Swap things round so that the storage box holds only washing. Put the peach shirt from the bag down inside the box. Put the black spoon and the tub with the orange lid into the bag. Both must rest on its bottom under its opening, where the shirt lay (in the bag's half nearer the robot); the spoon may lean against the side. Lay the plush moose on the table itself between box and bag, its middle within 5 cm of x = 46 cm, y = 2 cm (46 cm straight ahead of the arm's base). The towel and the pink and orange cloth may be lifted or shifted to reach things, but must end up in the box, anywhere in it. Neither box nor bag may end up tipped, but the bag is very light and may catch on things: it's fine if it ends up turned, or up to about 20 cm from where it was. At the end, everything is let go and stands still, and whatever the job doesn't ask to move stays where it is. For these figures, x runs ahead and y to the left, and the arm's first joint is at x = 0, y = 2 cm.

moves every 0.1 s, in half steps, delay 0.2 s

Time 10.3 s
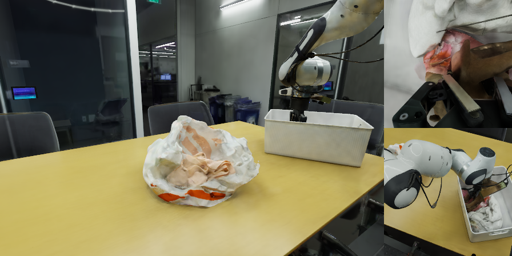C515 R616568478499600500488500401047e618446372

R506342475
R502332471
R485360450499504494490
R469394429499504494490
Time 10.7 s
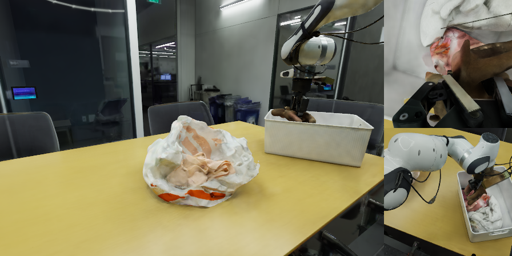C515 R615549477498600500489500401047e619439365

R457426412499504494490
R453458399499504494490
R454474391499506494490
R455482389499506494490
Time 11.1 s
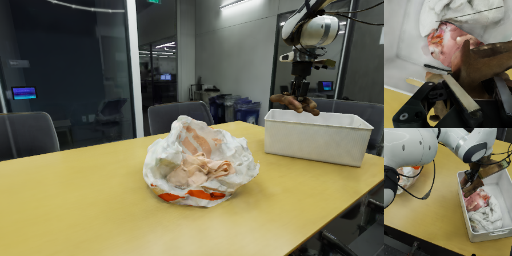C515 R610535472498600500490500400047e619432357

R471482414502506495490
R472482416505506496490
R469482415506506495490
R463484407506506495490
